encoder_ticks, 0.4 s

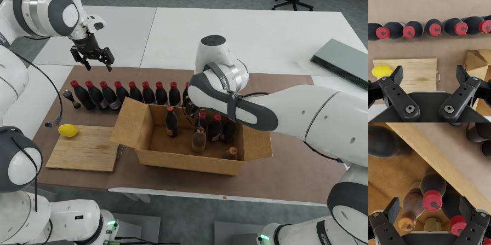R joints 22 4 17 -106 2 110 -1, 449 -32 214, -3 5 -100, 64 -77 -5, 88. L joints 7 -1 -12 -94 0 93 0, 556 399 333, -1 1 -100, -2 -100 -1, 87. Camera -7 -3 871, 52 5 -85, 7 -100 -1
2297,2090,2237,845,2066,3305,2035,88,2131,2036,1913,983,2044,3110,2042,87

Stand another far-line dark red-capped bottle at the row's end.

2302,2083,2238,810,2032,3329,2066,88,2131,2036,1913,983,2044,3110,2042,88
